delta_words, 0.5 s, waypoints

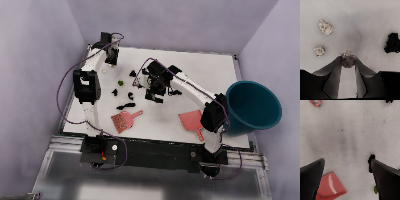R 52 807 450, -31 94 15, 14 -11 98, 82. L -229 839 708, 9 83 55, 98 3 -20, 22. Camera 947, 1 89 46, 100 -1 0

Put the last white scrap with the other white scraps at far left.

R left 40 down 13 away 4 tipnear 3 ccw 16 tipright 4 open 1 L left 41 down 45 away 26 ccw 1 tipright 1 close 2
